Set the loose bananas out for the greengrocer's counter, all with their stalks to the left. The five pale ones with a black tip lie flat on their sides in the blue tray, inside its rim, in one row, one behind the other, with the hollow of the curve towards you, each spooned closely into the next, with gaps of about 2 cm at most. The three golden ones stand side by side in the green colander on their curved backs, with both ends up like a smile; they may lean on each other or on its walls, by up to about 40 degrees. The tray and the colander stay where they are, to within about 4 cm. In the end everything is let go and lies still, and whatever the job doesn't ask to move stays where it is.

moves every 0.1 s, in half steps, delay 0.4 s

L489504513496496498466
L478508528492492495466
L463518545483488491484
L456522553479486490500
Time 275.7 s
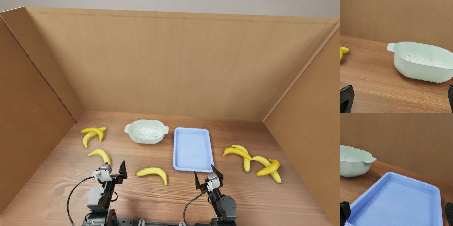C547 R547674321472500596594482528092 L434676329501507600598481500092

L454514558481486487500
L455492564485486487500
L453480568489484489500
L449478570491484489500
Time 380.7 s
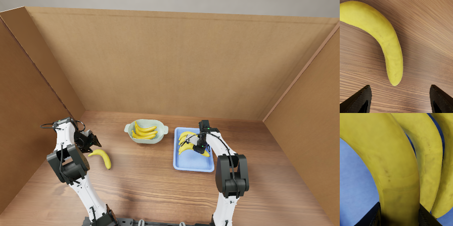C547 R547705365485597521538486591031 L393697356535593505580467549058

R513506507502504494490 L503534486493490492500
R512506505502504494490 L503534486493490492500
R512508505502504494490 L505532486495492492500
R512504505502504496490 L505528486495494492500
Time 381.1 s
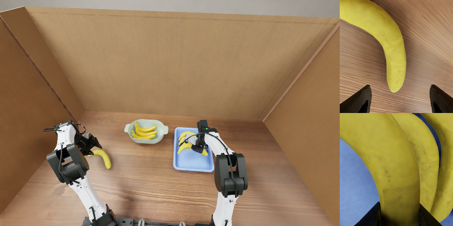C547 R546706366485596522538485591031 L392702356536593506576467556058

R512504505502504496490 L505524486495494492500
R512500505502504496490 L503520488496494494500
R512498505502504496490 L503518486496496494500
R512498505502504496490 L503514486496496494500
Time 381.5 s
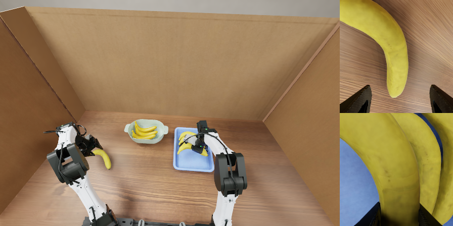C547 R545707366485596522538485591031 L393705356537593506575466558058

R512496505504504496490 L503514486496496494500
R512496505502504496490 L503514488496496494500
R510496503502504496490 L503514486496496494500
R508496501 L501510490498496496500
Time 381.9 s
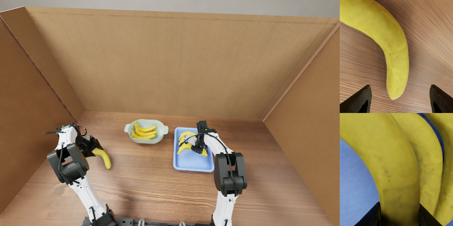C547 R546708366485596522538485591031 L393705356537593506574466558058

R506496502 L497506492
R504496502 L498502496
R502496502
R500496502
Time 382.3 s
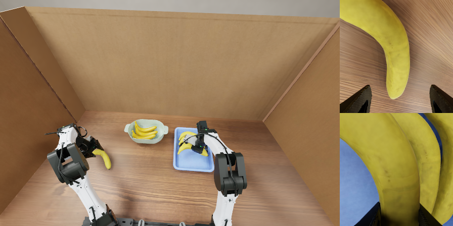C547 R546708367487597523539484591031 L394707355539592505573466559058

R500496500
R500496500
R500496500
R498496500
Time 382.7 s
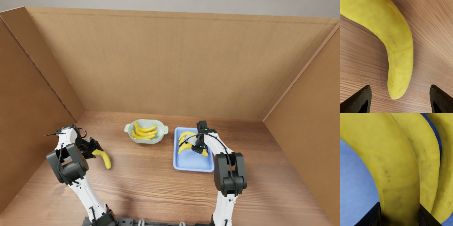C547 R547708367488597523539484591031 L393707354539592505572466560058

R498496500
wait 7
R500496502
R500496502
R502520498502498502490 L508518503500500500494
R504542496504496504490 L516538505500500500494
R503558488502494506490 L524550504
R505558484500494506490 L528552504
R503546488498494506490 L533548508500502498500
R501538492496496504490 L534546505
R500528500496496504490 L530536504
R502526502494496502490 L526526502
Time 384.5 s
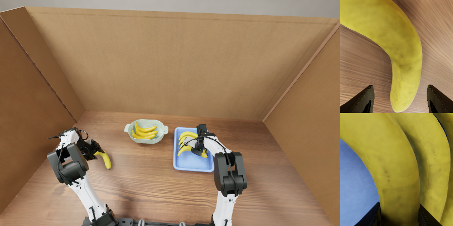C547 R547715367486595527539480590031 L394715355538592507571466561053

R502526502494496502490 L520518505
R502528506494498502490 L518514503
R502526506494498502490 L514510503
R502524506494498502490 L514510503
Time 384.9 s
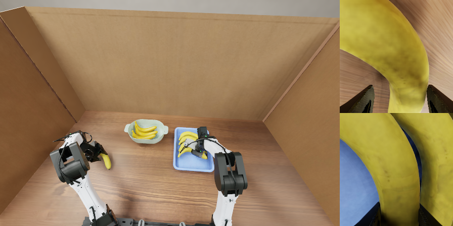C547 R547717366485595528538479590031 L397720355538592508571465561053

R503520508 L514510503
R501518508 L514510503
R501516510 L512510501
R501516508 L508510499
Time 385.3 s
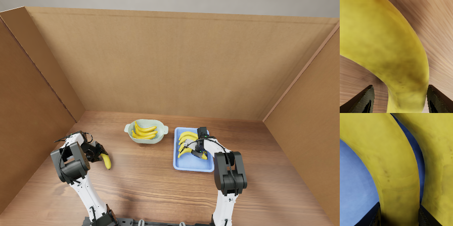C547 R547718366485595527538480590031 L397720355538592508571465561053

R503510510498498502514 L504510498498500498460
R501504508500498500509 L502508498498500498460
R500504504500498500507 L502504500498500498467
L500504500498500500469
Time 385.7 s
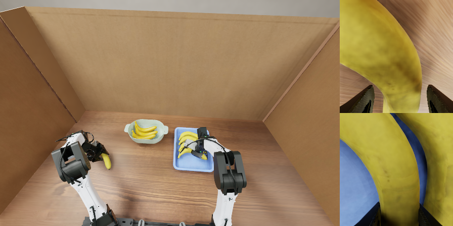C547 R547720366484595525538482591031 L399721356539592507572465560053

L500504500498500500469
L500502500500500500469
hold
R500486502 L498482504502500502490
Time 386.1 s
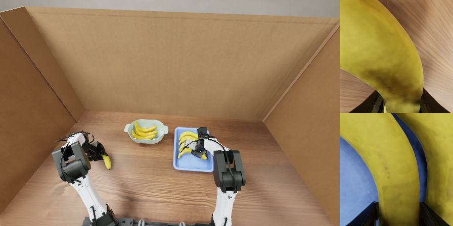C547 R547721367484595525537482591040 L399721356539592507572465560032

R500474504502500500500 L495462510504500504490
R500460502 L513446511506498504490
R500450502 L531432514506496504490
R502444502 L553430514508494503490
R504438506510500501500 L569430511510494503490
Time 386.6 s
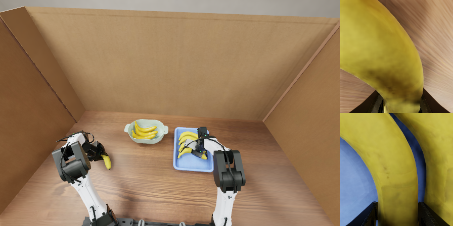C547 R547720367484596525537483591040 L399721355539592506571465561032

R508438505510500501500 L577442504510490503490
R512440505510500499500 L576456502510488501490
R516446505508500499500 L578462498506488500490
R518448503508500499500 L576464498506488500490
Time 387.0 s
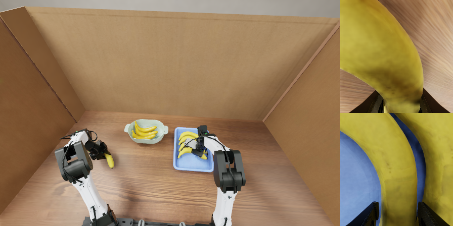C547 R547717366484596522537485592040 L407717356540592504571466561032

R518452503508500499500 L576464500506488500490
R518452501508500499500 L576462500506486500490
R518450501508500501500 L574460503508486499490
R520450503510500501500 L574458503508486499490
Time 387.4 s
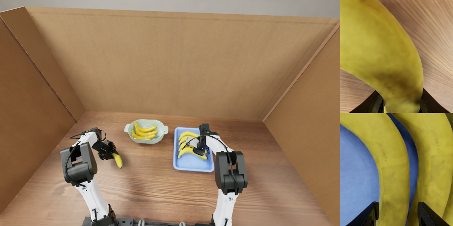C547 R550713366484596522537486592040 L421716355540592505570466563032

R522448502510500501519 L575458504508486499490
R522448500510498499519 L575458504508486499490
R524448500510498499509 L575460504508486499490
R524448500510498499500 L572460503508486499490
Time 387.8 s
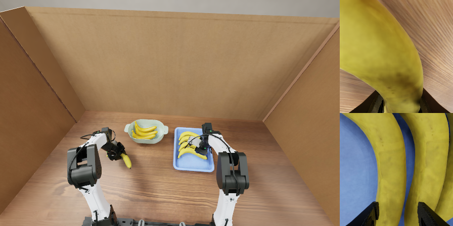C547 R553711366484596521538486592040 L435716354539592506568467566032

R526448500510498499500 L570460503508484499490
R526448500510498499500 L570460503508484501490
R526448500510498499500 L568460503508484501490
R526448498510498499500 L566462503508484501490
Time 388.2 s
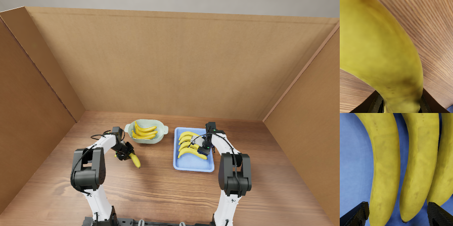C547 R557708365484596521538486592058 L449714355539592508566466567032

R526448498510498499500 L565462505508484501490
R528448498510498499500 L565462505508484503490
R528448498510498499500 L565462505508484503490
R528448498510498499500 L565460509510484503490
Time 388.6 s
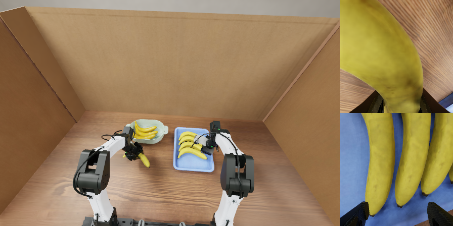C547 R562705364484596521538486592058 L463713354540591509563465570032

R526448498510498499500 L565456515512484501490
R526448498510498499500 L566454521514484501490
R526448496510498499500 L568450525514484501490
R526448496510498499500 L570450531514484501490
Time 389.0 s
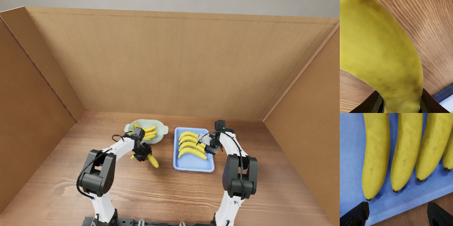C547 R567702364484596521538486591058 L476713352539592509561467572032

R526448496510498497500 L572454531514484499490
R526448496510498497500 L572464529512484499490
R526450496508498497500 L572466527510484501490
R526450496508498499500 L572464527512484499490
